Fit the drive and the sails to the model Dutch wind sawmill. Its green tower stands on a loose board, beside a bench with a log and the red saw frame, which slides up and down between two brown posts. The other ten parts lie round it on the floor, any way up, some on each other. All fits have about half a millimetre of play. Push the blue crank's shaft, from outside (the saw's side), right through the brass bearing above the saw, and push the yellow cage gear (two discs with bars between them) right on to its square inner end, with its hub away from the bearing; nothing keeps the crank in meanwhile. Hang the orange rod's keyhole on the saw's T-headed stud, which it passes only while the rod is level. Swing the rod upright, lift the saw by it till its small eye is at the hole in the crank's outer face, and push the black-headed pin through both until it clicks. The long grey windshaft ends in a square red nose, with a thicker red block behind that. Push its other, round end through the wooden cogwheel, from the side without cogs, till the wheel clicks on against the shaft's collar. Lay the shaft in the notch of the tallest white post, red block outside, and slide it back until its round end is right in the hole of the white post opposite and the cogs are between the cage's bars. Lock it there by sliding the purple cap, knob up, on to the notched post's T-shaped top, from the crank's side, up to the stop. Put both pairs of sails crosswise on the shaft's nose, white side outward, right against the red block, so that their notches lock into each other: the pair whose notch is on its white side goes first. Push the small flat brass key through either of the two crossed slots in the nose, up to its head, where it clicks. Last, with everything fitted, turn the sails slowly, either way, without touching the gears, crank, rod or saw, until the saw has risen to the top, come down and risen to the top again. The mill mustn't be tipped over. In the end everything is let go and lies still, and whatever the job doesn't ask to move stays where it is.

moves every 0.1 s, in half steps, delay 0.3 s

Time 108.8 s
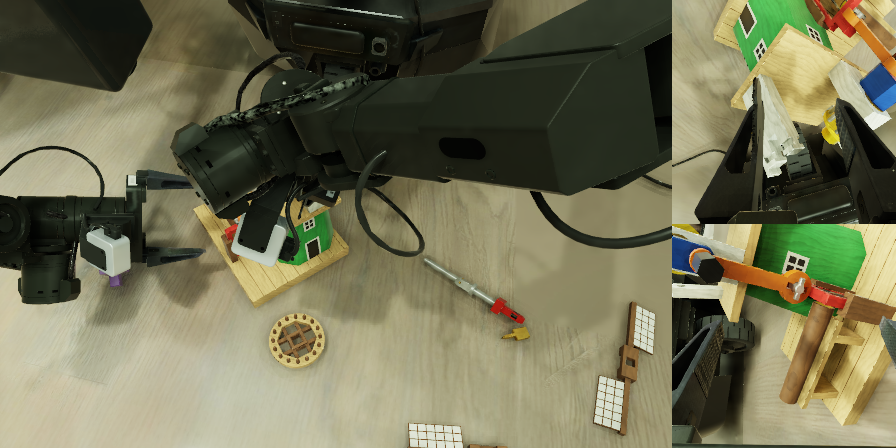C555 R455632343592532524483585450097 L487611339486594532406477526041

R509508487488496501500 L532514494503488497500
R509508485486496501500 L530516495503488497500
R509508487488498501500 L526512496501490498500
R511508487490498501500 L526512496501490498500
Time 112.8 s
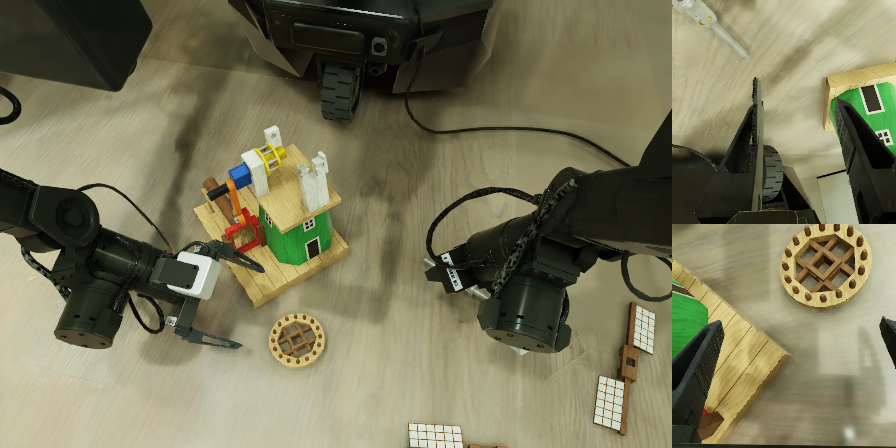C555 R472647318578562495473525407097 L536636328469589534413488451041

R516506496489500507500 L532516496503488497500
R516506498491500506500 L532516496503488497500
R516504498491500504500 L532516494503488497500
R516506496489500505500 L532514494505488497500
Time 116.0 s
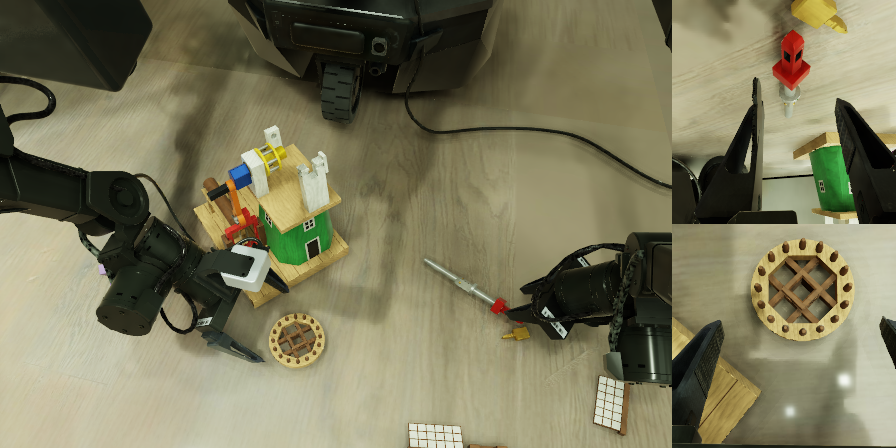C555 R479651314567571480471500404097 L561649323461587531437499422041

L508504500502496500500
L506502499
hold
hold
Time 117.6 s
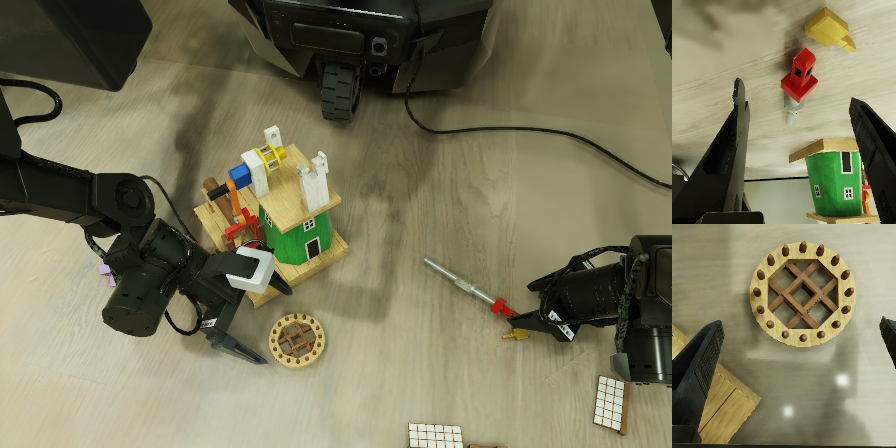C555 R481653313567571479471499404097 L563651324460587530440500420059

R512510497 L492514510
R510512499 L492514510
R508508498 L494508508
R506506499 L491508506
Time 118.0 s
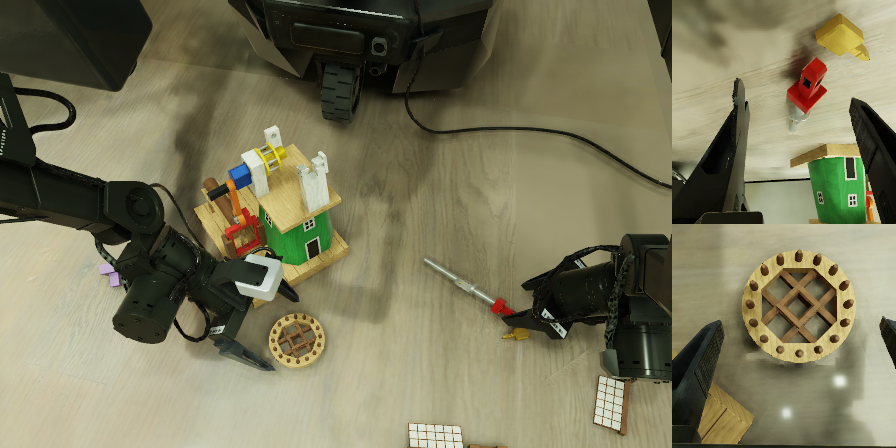C555 R483655313567571479471499404097 L562654326460587530440500420059

R508506498 L491510504
R508508498 L491510506500500500500
R508508500 L493510504
R506508500 L493508504
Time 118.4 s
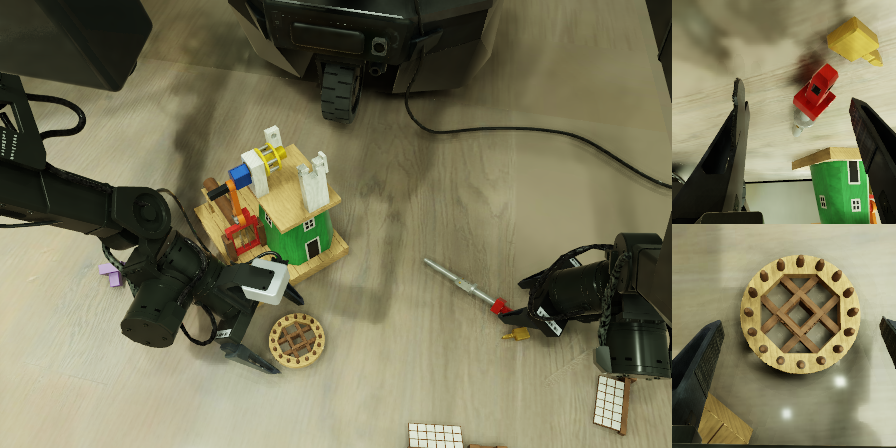C555 R484656312567571479471498404097 L562656327460587530440501420059

R506506499 L493508504
R504504499 L492506502
R504504501 L492506502
R504506501 L490508502
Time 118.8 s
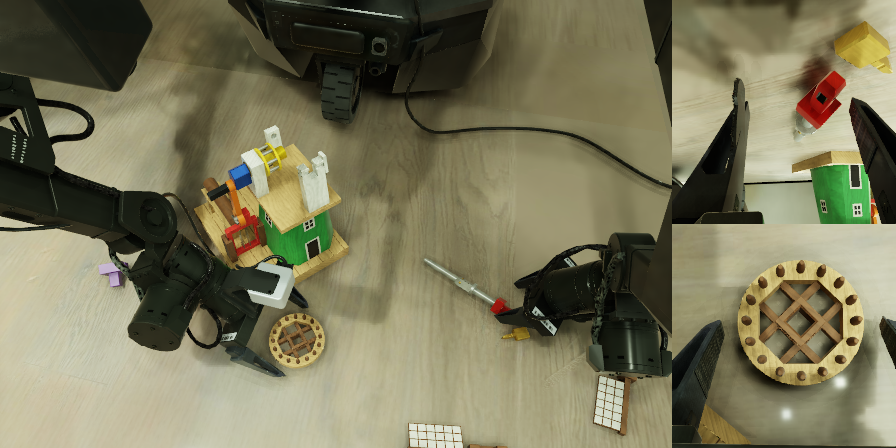C555 R486658312567571479471498404097 L561657328461587530441501420059

R504506501 L490508502
R504506501 L492508502
R506506499 L492508502
R506506499 L492508502
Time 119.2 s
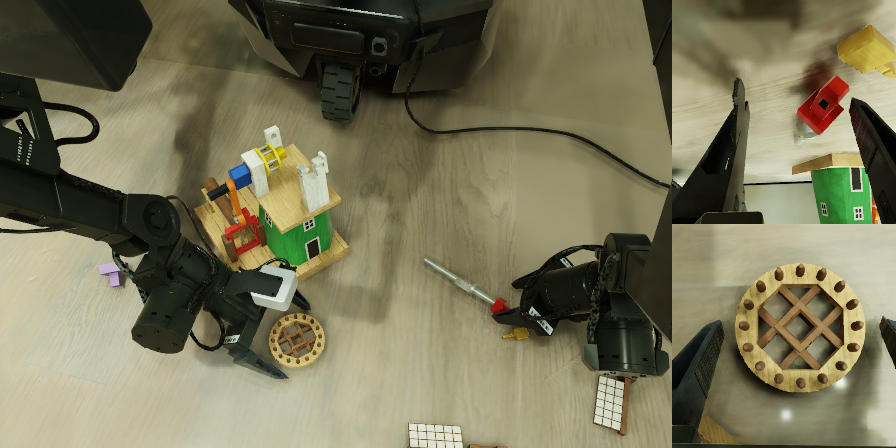C555 R487659311567571479471498404097 L561658329461587530441501420059

R504504501 L492504502
R504504501 L492504502
R504504501 L492506502
R502504501 L492506502
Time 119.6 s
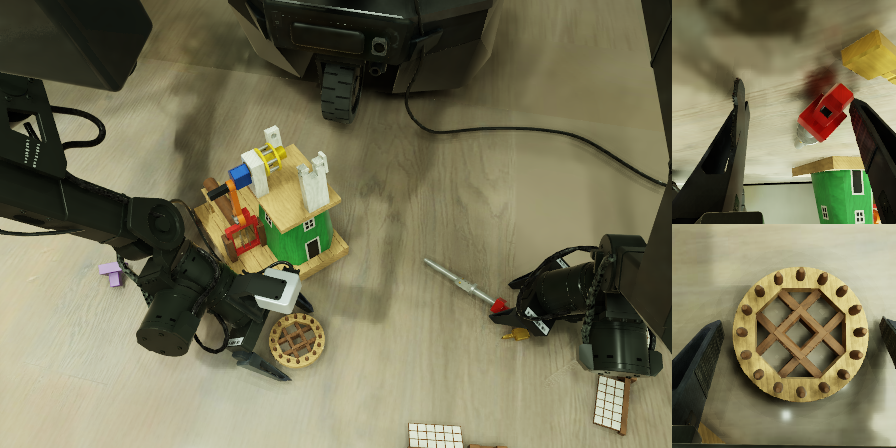C555 R488660311567571479471498404097 L560660329461587530441501420059

R500502502500500502460 L494504501500500502460
R500500502500500502460 L496502499498500500460
R500500502502500500460 L496500501500500500460
R500500500500500500460 L496500501500500500474
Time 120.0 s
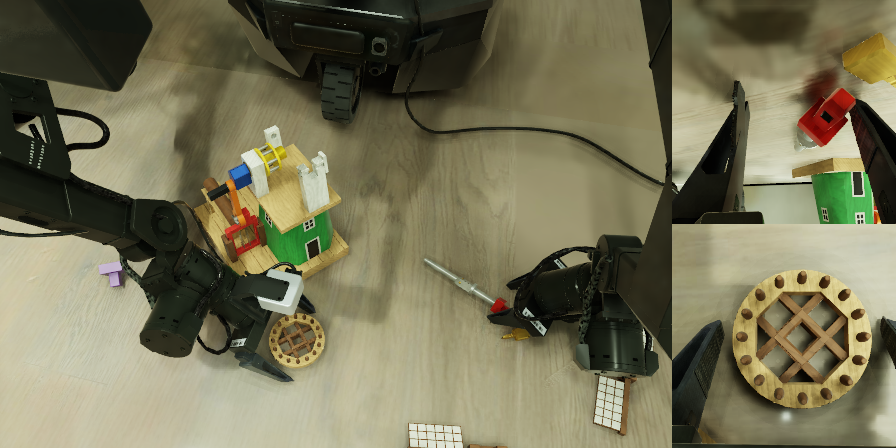C555 R488660311567572479471498404082 L560660329460587530440501420045

R498500500500500500460 L496500501500500500481
R498500500500500500460 L496500501500500502481
R498500500 L496500501500500502481
R500500498
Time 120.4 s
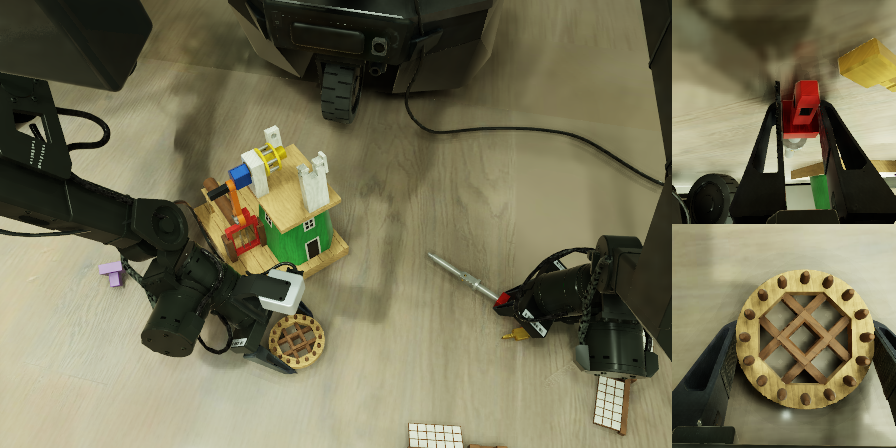C555 R488660311566572479471498404075 L560661329460587530441500419020

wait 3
R498496500 L498494500
R500490500 L500490500
R500478500 L500480498
R500462494 L500468498
R504446491497500497490 L496460493
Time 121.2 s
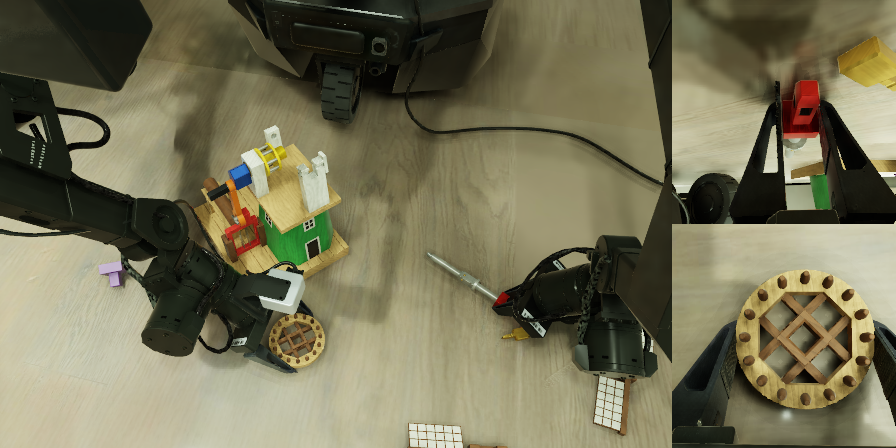C555 R488660312566572480472499404075 L560660329460587530441501419020

R507440494494498493490 L495458489500498502490
R508450498492496492490 L492470484501496504490
R507460502491494490490 L492482484501496504490
R507466504491492490490 L491488482503496503490
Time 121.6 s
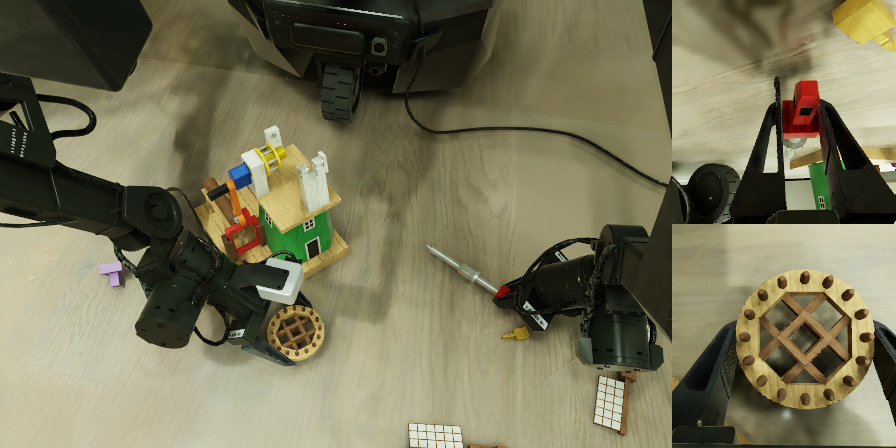C555 R488652312567571479472498404075 L558654328459586530441500419020

R507466502491492490490 L491488482503494503490
R505474497494496493490 L493492481
R505474497492496494490 L489492482501496504490
R508470500489494490490 L484492479505494505490
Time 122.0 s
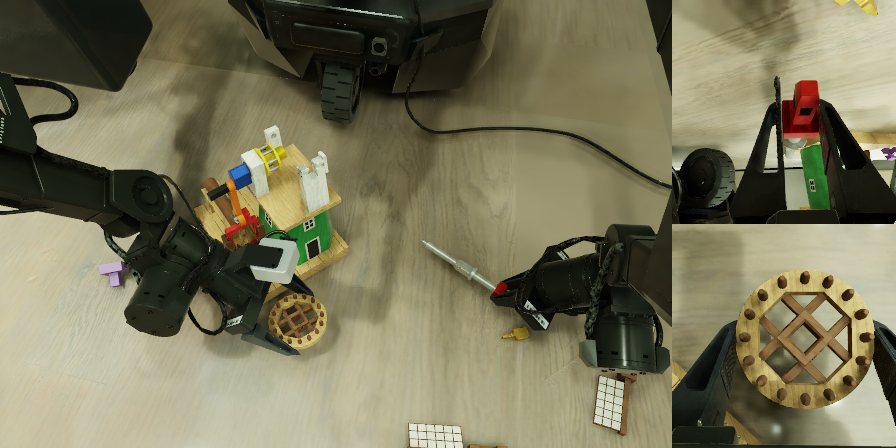C555 R490645313573565479477494403075 L555651326455584531444501417020

R509466502489492488490 L482490471504492507490
R509466502489492488490 L480490470504494509490
R508472498491494490490 L484492479503496505490
R511456501486490485490 L471476468505494513490
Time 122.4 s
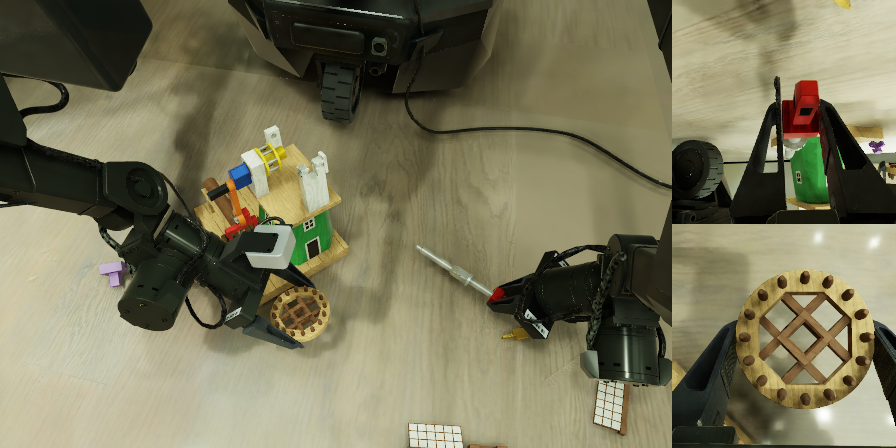C555 R491641314578560479481490402075 L553649324452582532447501415020

R516440506478484479490 L457456459512490522490
R518430506475482475490 L449436447513492528490
R516430506477482475490 L449424447512494530490
R516430506477482475490 L450420449512494530490
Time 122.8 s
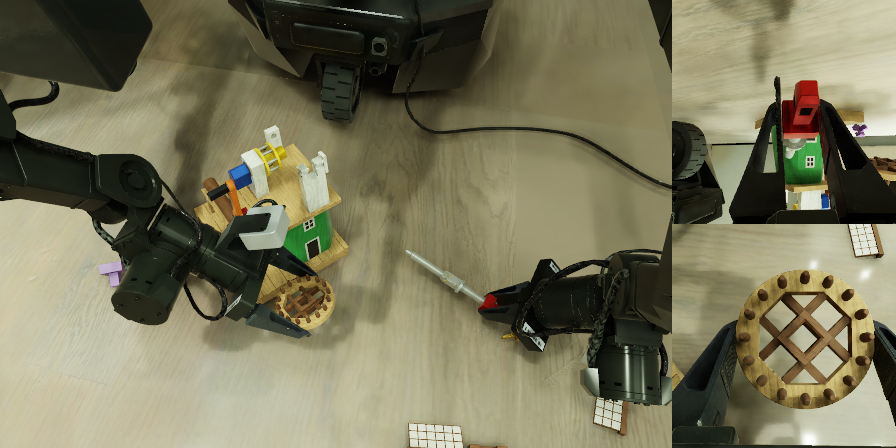C555 R493633315585549480488481402075 L547645319442574535451503413020

R517430508477482475490 L452422450514494530490
R517432510479482474490 L460432456513496526490
R517432510479482474490 L464444464509496520490
R514446507483486482490 L476466479505498511490
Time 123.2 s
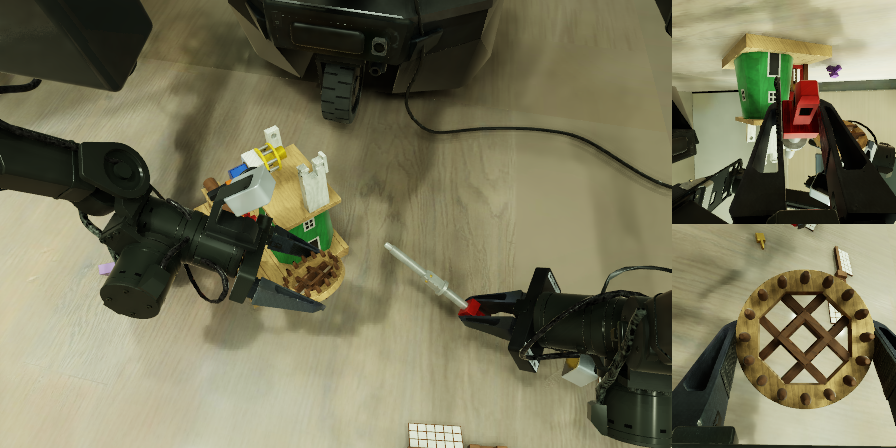C555 R497618317595527486497464407075 L536628310425553539455502411020

R508460500488492486490 L487482491
R505468497491494488490 L492490494499500504490
R506472499491494490490 L493490496
R506474499492494492490 L495490495
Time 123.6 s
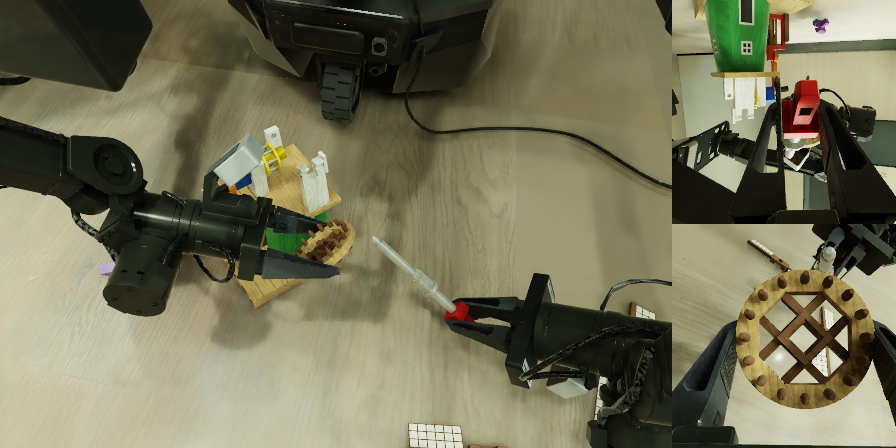C555 R500610319599515493500455411075 L532622307421546540456502410020

R505476497492496494490 L495492497
R503478495492496494490 L495492497
R503478497494496493490 L495494497
R503480497494496493490 L498496499
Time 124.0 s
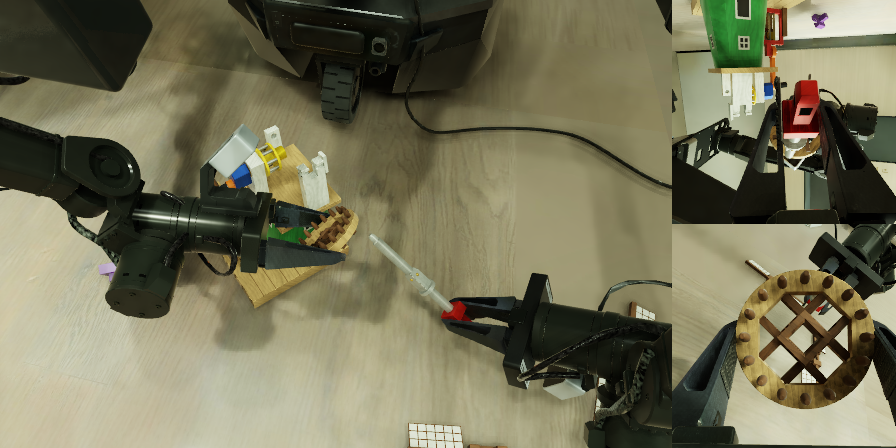C555 R501606320599510497502451413075 L531621306420545540455501411020

R503480497494498493490 L498496499
R503482497497498495490 L498496499
R503484497495498495490 L498496499
R503484497495498495490 L500496498
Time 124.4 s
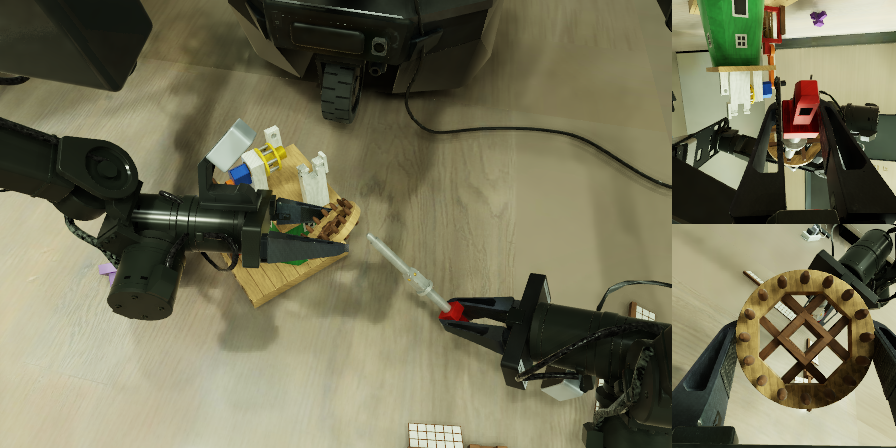C555 R501603320600506499502448415075 L530621306420545540455501410020

R503486495497498495490 L500498500
R501486498497498495490 L498498500
R501488498
R502488500497498497490
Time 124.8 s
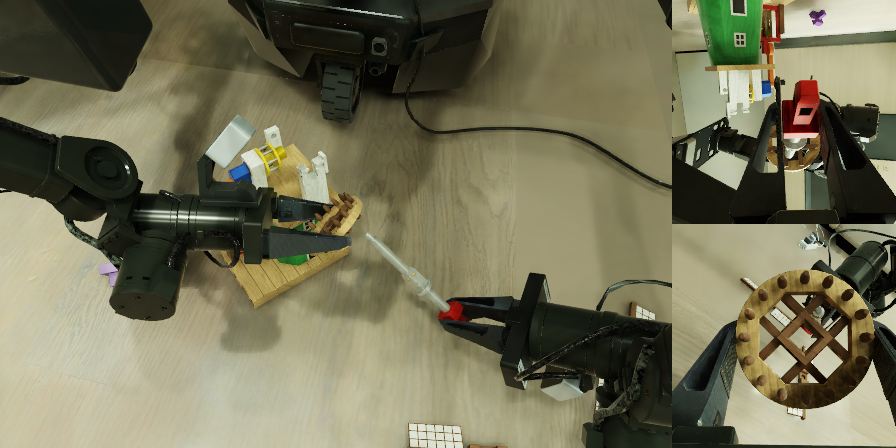C555 R502601320600503501503446416075 L530620306420545540455500410020

R503486497497498495490
R503486497497498495490
R503486497495498497490
R502488501497496497490 L498498500
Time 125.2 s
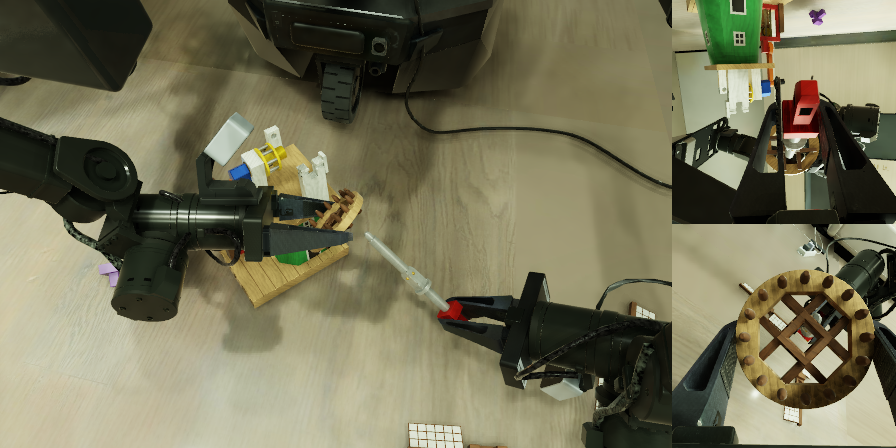C555 R502600321600501502502444417075 L530620306420545540456500410020

R501488498
R503488495497498497490
R503488497
R501490498
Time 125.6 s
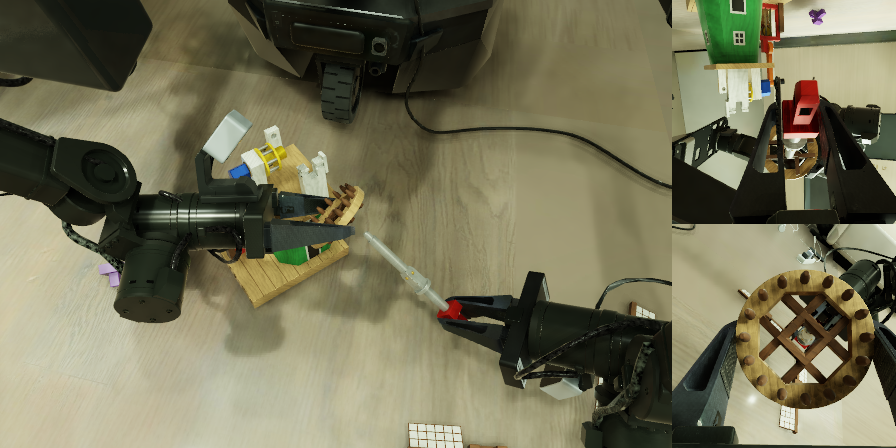C555 R502599321600500504503443418075 L529619306420545540456500410020

R500494498
R500494498
R500494498
R500494498
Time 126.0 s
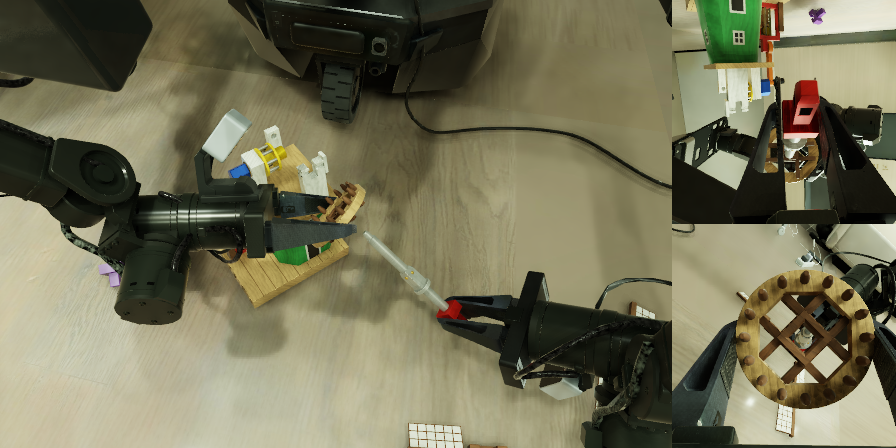C555 R503598321600499505503442419075 L529619306420545540456500410020

R500496498
R500498500
R502498500
R502498500
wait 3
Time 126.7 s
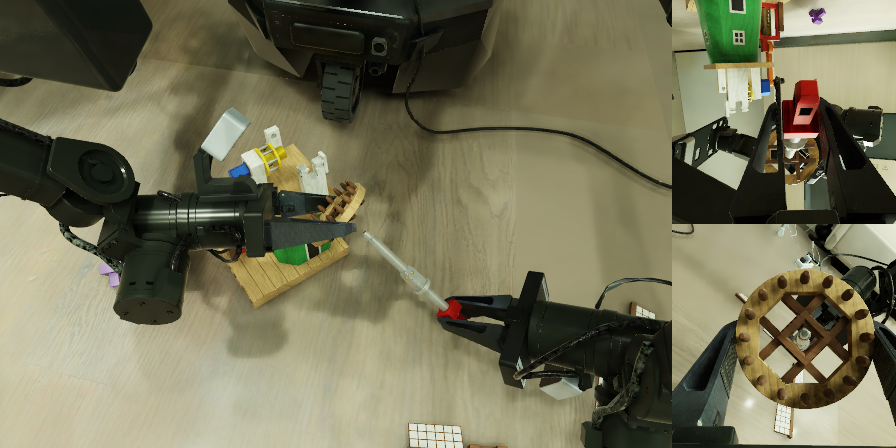C555 R503597321600498505503442419075 L529619306420545540456500410020

L497500503
L495498505500498500490
L495496505
L497496505
L495498503500498500490
L495498503
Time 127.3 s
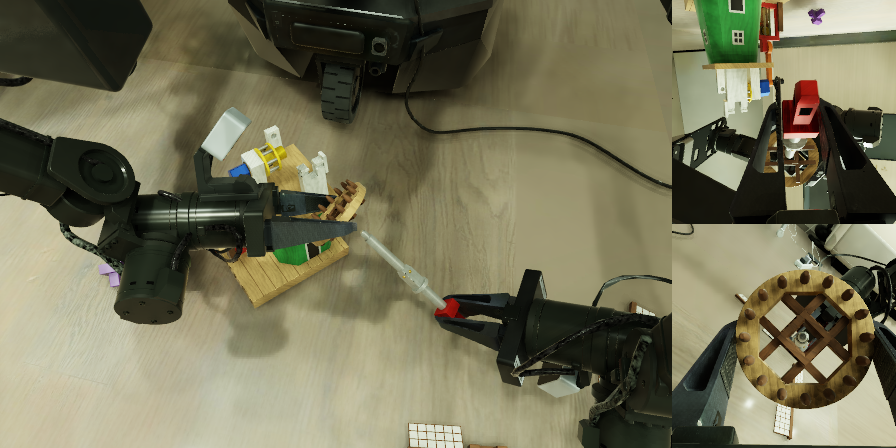C555 R503597321600498505503442419075 L529619307420545539456501410020

L495496505500498500490
L495496505500496498490
L493496506
L493496506
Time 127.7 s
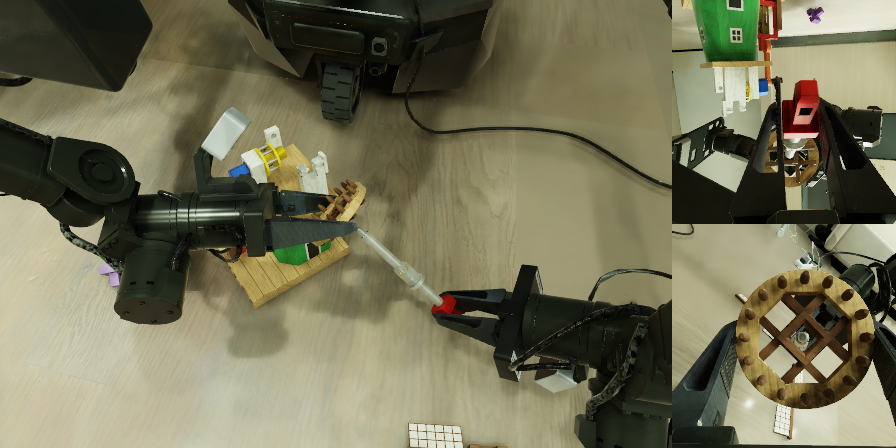C555 R503597321600498505503442419075 L528619307419545538458501409020

L495496505498498500490
L499498502
hold
hold
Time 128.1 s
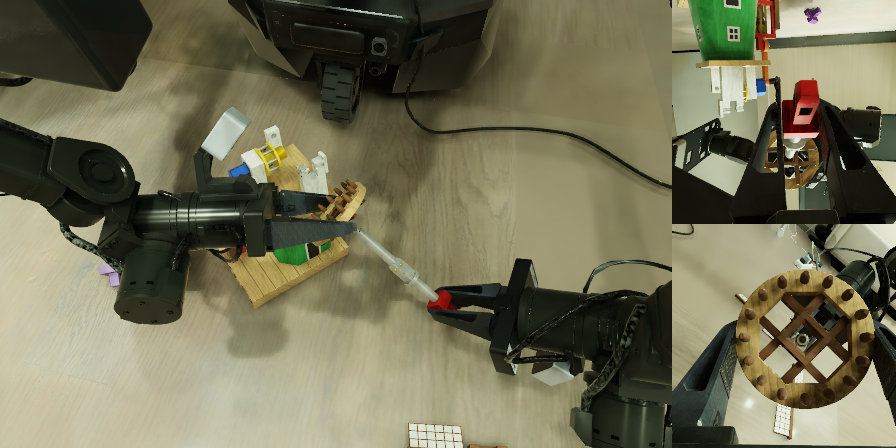C555 R503597321600498505503442419075 L527618308419546536460501409020

hold
L499500502
L499498502502500500490
L495494505
L493494506503500497490
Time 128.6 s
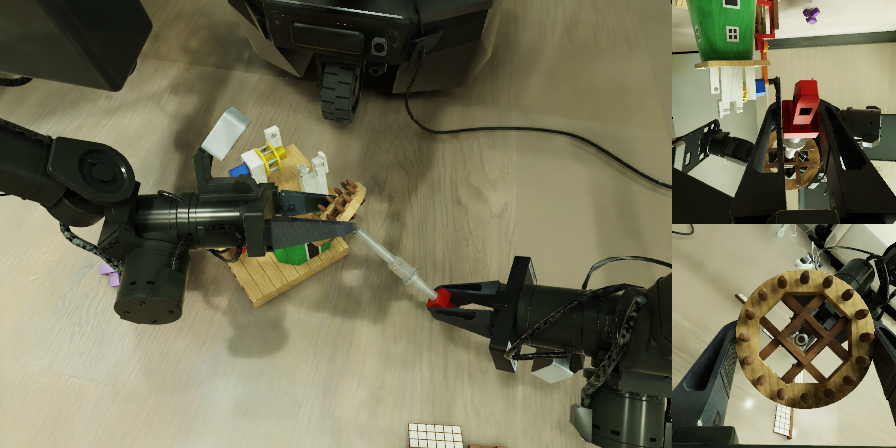C555 R503597321600498505503442419075 L527618308419546536460500408020

L489492505
L488492503
L491492504
L493494504
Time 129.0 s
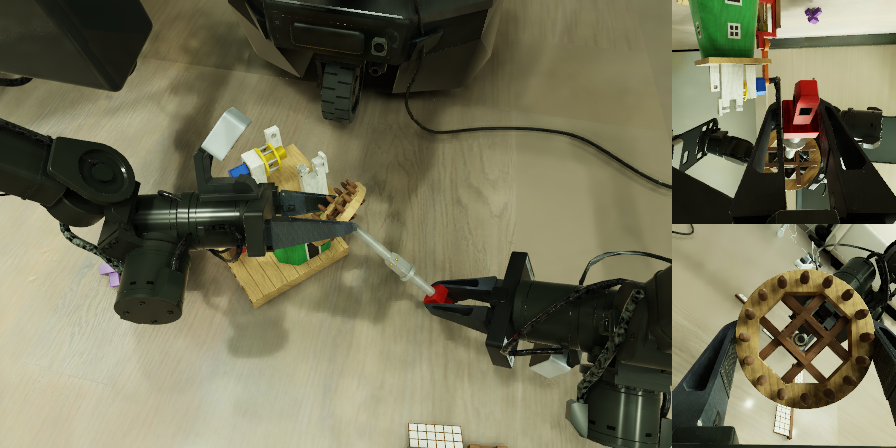C555 R503597321600498505503442419075 L525617310419546537460503408020

L491492504
L487490505
L487490505
L491494504
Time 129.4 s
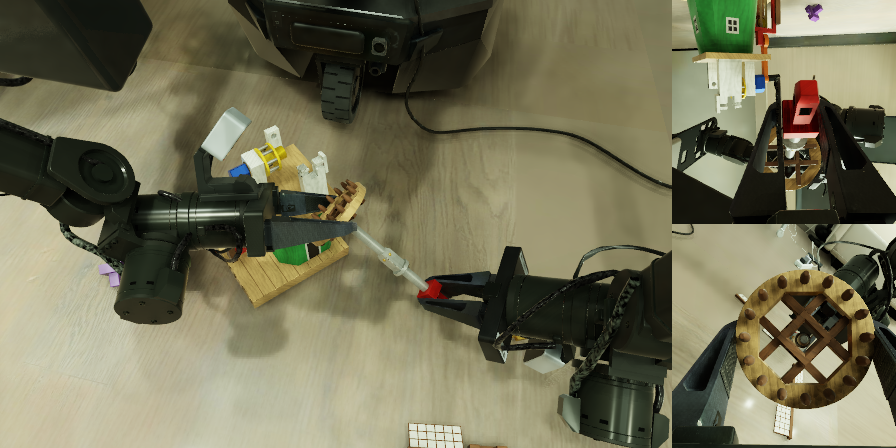C555 R503597321600498505503442419075 L523616310419547537460503408020

L489494507
L487492507500500502490
L485490508
L487492505
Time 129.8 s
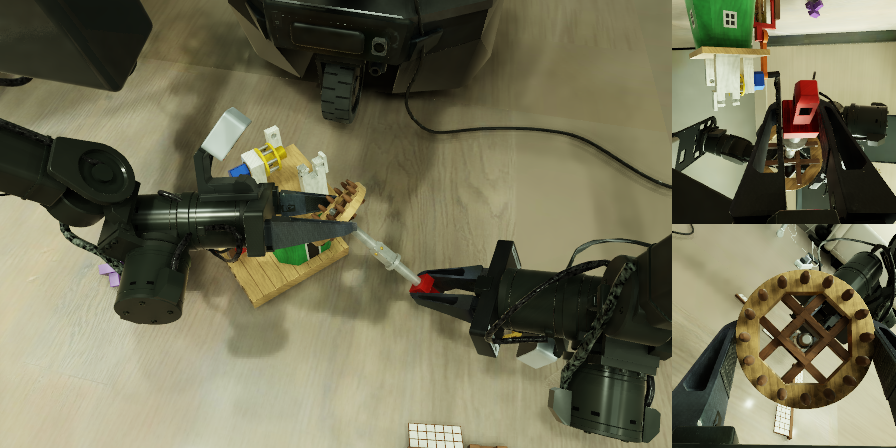C555 R503597321600498505503442419075 L521614311419546537460503408020

L489492505
L489492505
L487490507500500502490
L487492505
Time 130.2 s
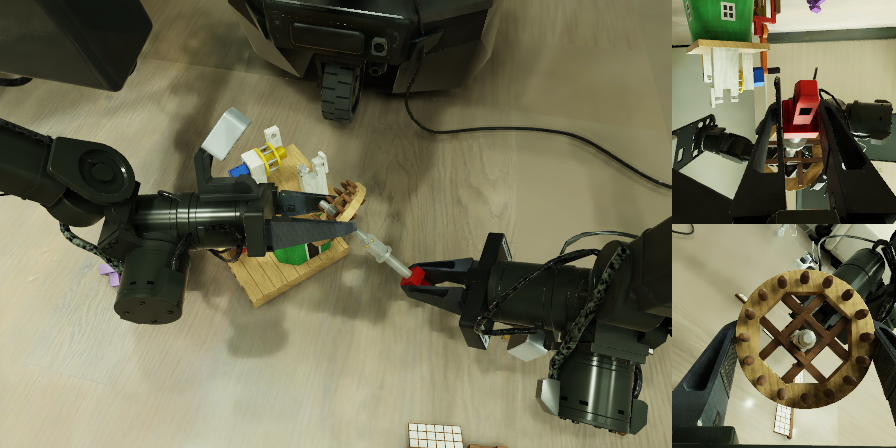C555 R503597321600498505503442419075 L519613312419546537460502408020

L491494504
L493496504
L495496503
L495496503
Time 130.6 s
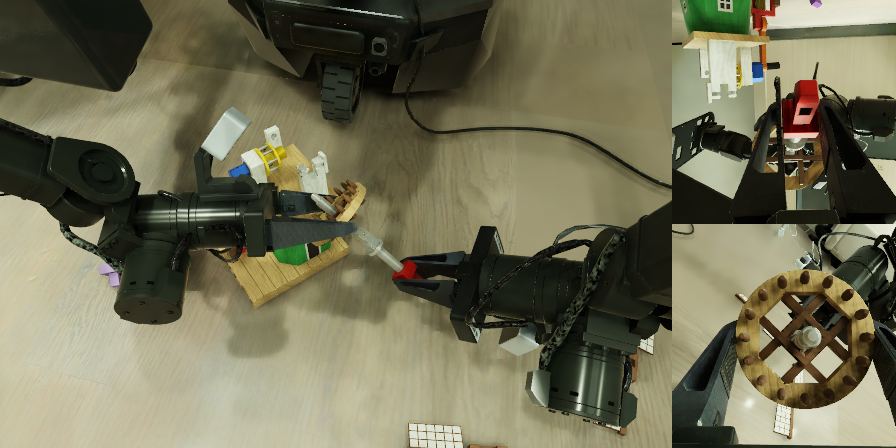C555 R503597321600498505503442419075 L517611313419545537460502408020

L492496502
L492494502
L492494502
L495496503
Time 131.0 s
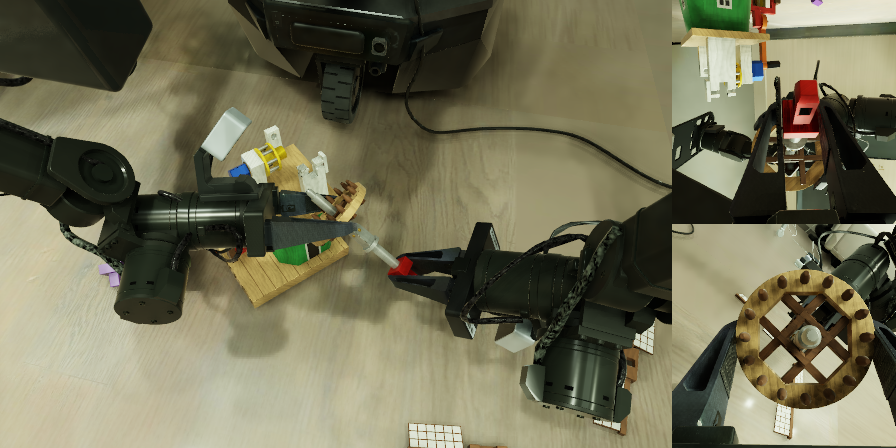C555 R503597321600498505503442419075 L516611314419545537460502408020

L496498501
hold
hold
hold
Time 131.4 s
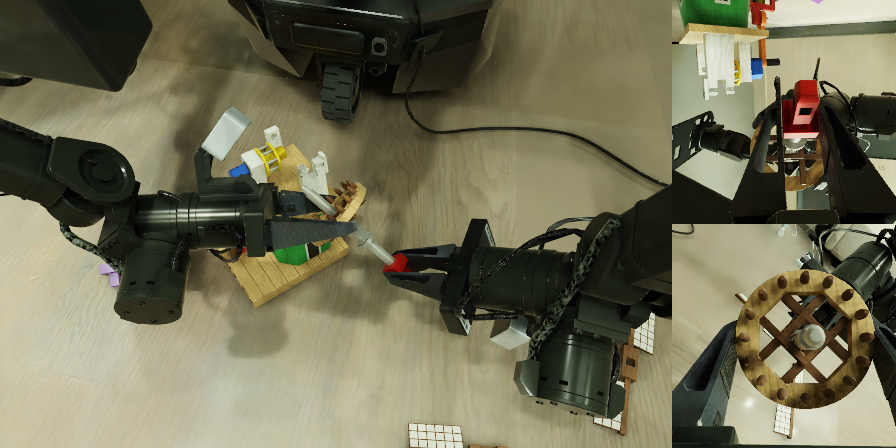C555 R503597321600498505503442419075 L515610314419545537460502408020

L498500500500500502490
hold
L495498503
L489494505
L487492507
L485490506
L484488508
R502496500 L482484509501500506490
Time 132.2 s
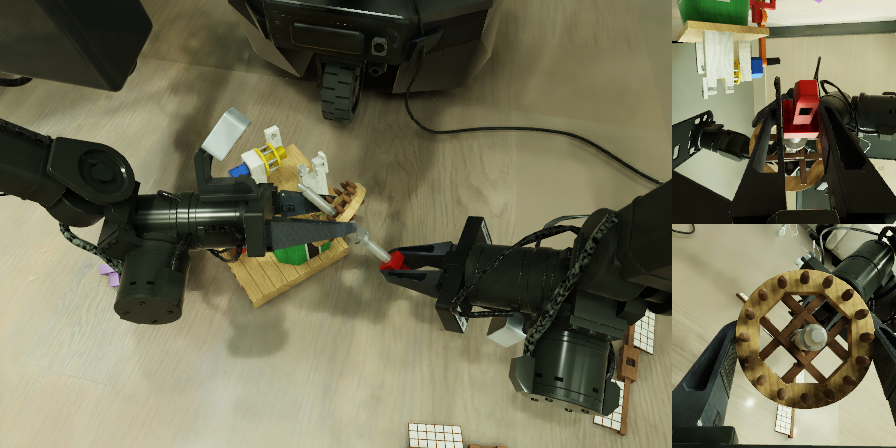C555 R503597321600499505504442419075 L514610315419546537460503408020

R501496498 L480484509501500506490
R502498500 L485488506
L485490506
L487490505
